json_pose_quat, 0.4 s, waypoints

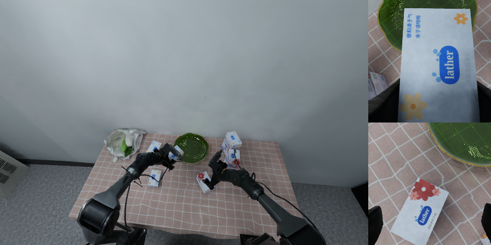R 289 -92 159, 35 41 -84, 81 -59 6, 99. L 355 130 178, 46 -36 -81, -67 -74 -5, 60. Camera -43 29 962, 65 4 -76, 7 -100 1
{"right": {"position": [0.289, -0.092, 0.159], "rotation": [0.104, -0.851, -0.443, -0.263], "gripper": 0.099}, "left": {"position": [0.355, 0.130, 0.178], "rotation": [0.086, 0.885, -0.349, 0.295], "gripper": 0.060}}

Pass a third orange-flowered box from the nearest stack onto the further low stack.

{"right": {"position": [0.254, -0.097, 0.118], "rotation": [0.060, -0.935, -0.258, -0.237], "gripper": 0.100}, "left": {"position": [0.363, 0.203, 0.187], "rotation": [0.051, 0.939, -0.160, 0.300], "gripper": 0.019}}
